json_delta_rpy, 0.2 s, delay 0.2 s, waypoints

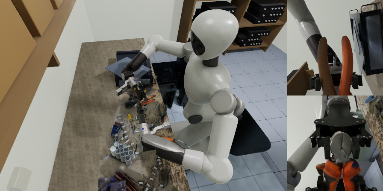R 361 -5 238, -33 94 -10, 14 -6 -99, 53. L 407 31 242, 5 -100 6, 14 -5 -99, 31. Camera 468 596 990, -11 -65 -75, -99 16 0

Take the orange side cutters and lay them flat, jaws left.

{"right": {"position": {"x": -0.4, "y": -0.3, "z": -0.4}, "rotation": {"roll": -0.1, "pitch": 0.0, "yaw": 0.0}, "grip": 1.00}, "left": {"position": {"x": -0.1, "y": 0.5, "z": -0.1}, "rotation": {"roll": -0.2, "pitch": -0.1, "yaw": 0.1}, "grip": 0.00}}
